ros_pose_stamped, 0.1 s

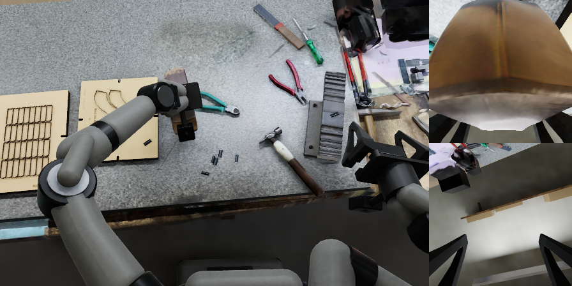R 277 -241 428, 93 1 -36, 9 96 28, 89. L 528 137 105, 43 8 -90, -18 98 1, 64. Camera 8 39 1068, 37 1 -93, -2 -100 -2
right_pose: {position: {x: 0.2772, y: -0.2406, z: 0.4279}, orientation: {x: 0.117, y: 0.816, z: 0.089, w: 0.558}}
right_gripper: {position: 0.0889}
left_pose: {position: {x: 0.5280, y: 0.1366, z: 0.1051}, orientation: {x: -0.086, y: 0.970, z: 0.023, w: 0.225}}
left_gripper: {position: 0.0643}

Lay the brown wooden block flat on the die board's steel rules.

left_pose: {position: {x: 0.5329, y: 0.1633, z: 0.1176}, orientation: {x: -0.084, y: 0.967, z: 0.024, w: 0.240}}
left_gripper: {position: 0.0235}
